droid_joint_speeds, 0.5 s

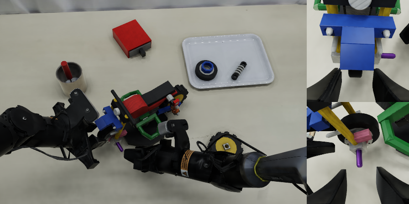R joints 52 101 -27 -20 -42 62, 208 30 89, 35 80 -49, 36 -60 -71, 34. L joints -18 84 -34 -53 28 82, 248 121 104, 28 -48 -83, -85 -52 1, 40. Camera -6 20 737, 47 -5 -88, -4 -100 4

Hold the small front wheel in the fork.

[0.00, 0.00, 0.00, 0.00, 0.00, 0.00, 0.66, -0.03, 0.07, -0.01, -0.11, -0.06, 0.11, 0.65]
